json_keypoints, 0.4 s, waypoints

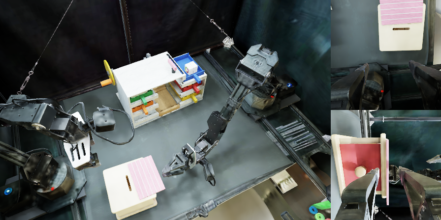R -173 98 114, -23 97 -1, 0 1 100, 30. L -92 285 280, -1 -26 -96, -100 5 0, 67. Camera -447 227 889, 54 -25 -80, -43 -90 0
{"right": {"points": [-145.5, -18.9, 115.1, -172.8, 97.6, 88.8, -173.0, 98.2, 138.6]}, "left": {"points": [-90.3, 316.8, 395.5, -135.7, 287.4, 279.8, -48.4, 282.9, 279.7]}}

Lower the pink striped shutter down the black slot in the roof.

{"right": {"points": [-151.3, 1.4, 116.5, -178.0, 118.0, 94.7, -178.3, 118.6, 134.3]}, "left": {"points": [-91.4, 315.4, 391.6, -136.1, 286.2, 275.4, -47.8, 281.7, 276.2]}}
